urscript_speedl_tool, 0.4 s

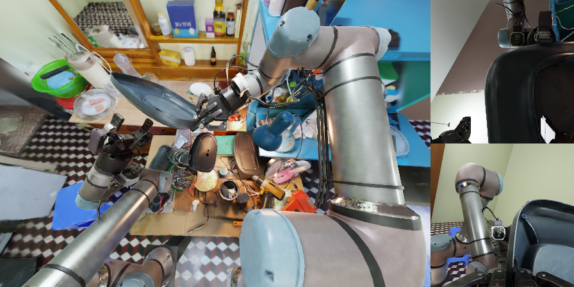R -72 314 197, -84 20 -51, -55 -28 79, 8. L -209 269 195, 59 -50 63, 22 85 48, 88. Camera 790, -1 91 41, 100 2 0

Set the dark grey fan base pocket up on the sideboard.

speedl(in_tool([-0.002, 0.000, 0.000, 0.00, 0.00, 0.00]), a=5) # right
rq_move(255) # right
speedl(in_tool([-0.003, 0.007, 0.029, 0.01, -0.05, -0.08]), a=5) # left
rq_move(0) # left
